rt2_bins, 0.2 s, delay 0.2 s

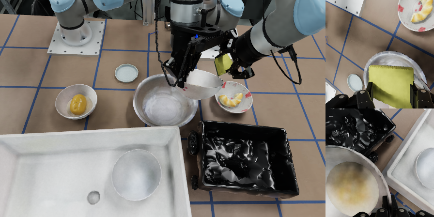R 499 107 308, 38 5 -92, 63 -75 21, 7. L 437 232 326, -37 -22 -90, 81 41 -43, 47. Camera 870 18 798, -50 6 -86, 1 100 6

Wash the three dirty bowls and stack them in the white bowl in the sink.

0 125 131 135 119 106 140 255 125 134 130 118 143 137 234
